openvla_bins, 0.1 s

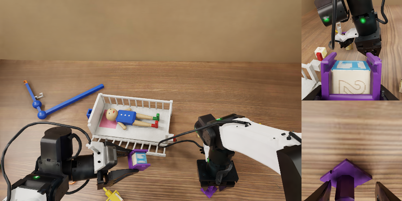R 183 258 653, 3 79 61, 100 0 -5, 43. L -48 158 562, 96 -3 27, 18 82 -54, 42. Camera 703, -4 -60 -80

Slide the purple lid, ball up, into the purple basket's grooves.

128 128 128 128 128 128 118 128 128 128 128 128 128 85
